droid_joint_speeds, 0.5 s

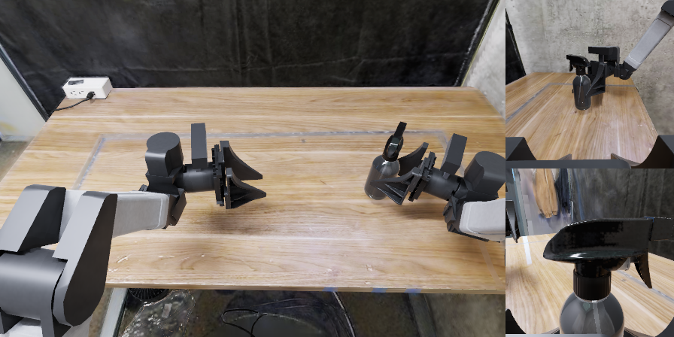R joints -20 135 77 56 -78 -2, 524 -264 80, 53 85 -1, 85 -53 0, 56. L joints -8 122 71 45 73 6, 453 18 132, 14 -99 -3, -99 -14 -1, 45. Camera 34 19 634, 68 2 -73, 1 -100 -2

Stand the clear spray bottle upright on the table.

[-0.05, 0.10, 0.06, 0.03, 0.04, 0.00, 0.79, 0.00, 0.00, 0.00, 0.00, 0.00, -0.01, 0.38]
